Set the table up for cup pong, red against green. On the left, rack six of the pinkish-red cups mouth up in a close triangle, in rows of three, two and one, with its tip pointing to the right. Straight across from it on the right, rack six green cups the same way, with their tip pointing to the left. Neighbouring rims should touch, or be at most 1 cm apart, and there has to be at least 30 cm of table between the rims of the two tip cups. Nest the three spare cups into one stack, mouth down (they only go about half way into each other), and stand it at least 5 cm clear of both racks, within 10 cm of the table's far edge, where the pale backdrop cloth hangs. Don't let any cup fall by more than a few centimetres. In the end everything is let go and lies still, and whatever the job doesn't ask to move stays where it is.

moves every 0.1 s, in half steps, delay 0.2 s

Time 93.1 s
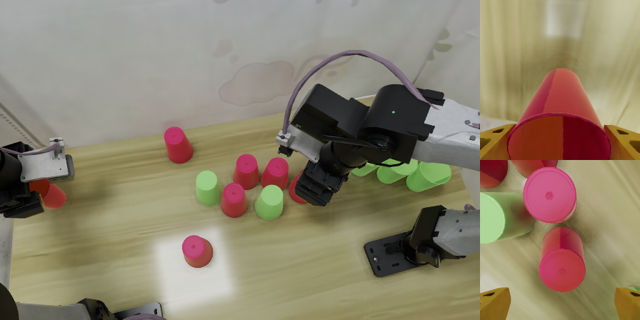C567 R534655300483598509550500587073 L403658294500600502534502406058

R498554502 L505534495
R498532502 L505520497
R500518500 L502512498
R498506502 L502506500
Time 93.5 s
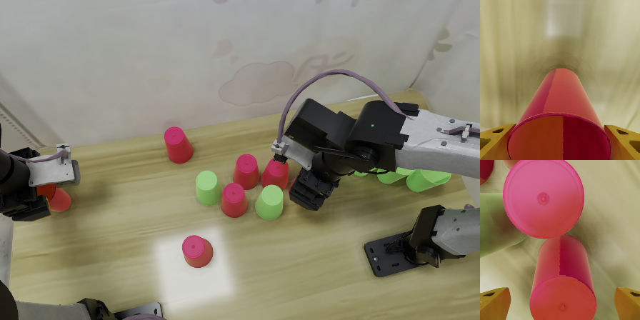C567 R533664301484598509550500587073 L403663294500600502534502406059

R497504504 L502506500
R497502504 L502506500
R498502502 L502506500
R496502501 L502504500
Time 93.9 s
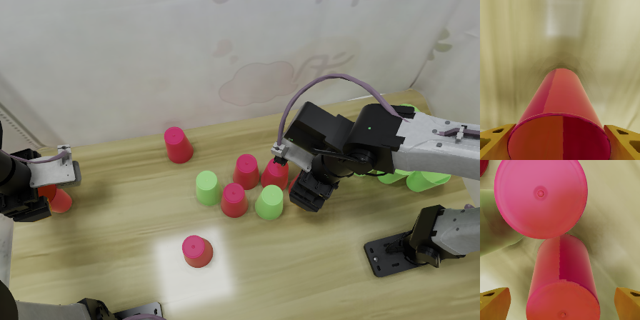C567 R533665301484598509550500587073 L403664294500600502534502406059

R496502501
hold
hold
hold
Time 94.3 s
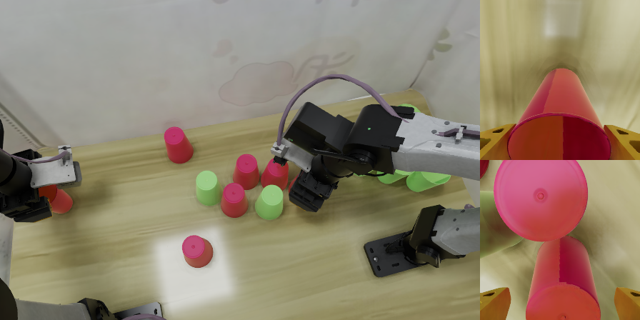C567 R533665301484598509550500587073 L403664294500600501534501406059

hold
R500500500500502502461 L496478511505500505520
R500500500500502502461 L490454520511500506520
R491468506503502505482 L498426522513498505513
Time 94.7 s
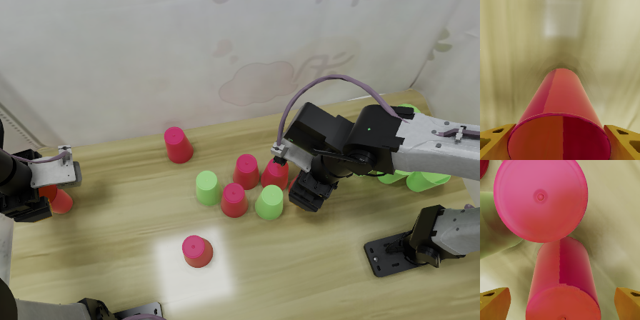C567 R533666301483598509550500587073 L403664294500600501534501406059

R480438510504500509490 L508402522518496503500
R479394512504500511490 L544416506527486497500
R477360514508500514490 L575436494538476493500
R482340511504506519490 L613472483551466479500
